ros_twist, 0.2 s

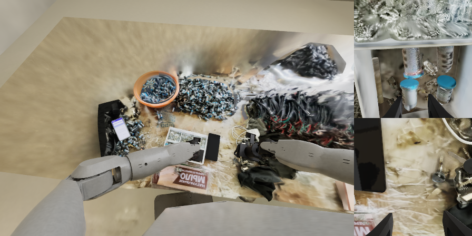R 329 -315 135, 16 13 -98, -34 -92 -17, 50. L 360 -84 24, -2 -19 -98, -34 -92 18, 25. Base. Head -6 62. Camera 166 52 931, 47 -5 -88, -11 -99 0

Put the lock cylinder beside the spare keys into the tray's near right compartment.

right_twist: {linear: {x: 0.000, y: 0.000, z: 0.000}, angular: {x: 0.00, y: 0.00, z: 0.00}}
right_gripper: {position: 0.051}
left_twist: {linear: {x: 0.003, y: 0.000, z: 0.005}, angular: {x: 0.00, y: 0.00, z: 0.01}}
left_gripper: {position: 0.025}
cmd_vel: {linear: {x: 0.000, y: 0.000}, angular: {z: 0.00}}
head: {pan: 0.00, tilt: 0.00}
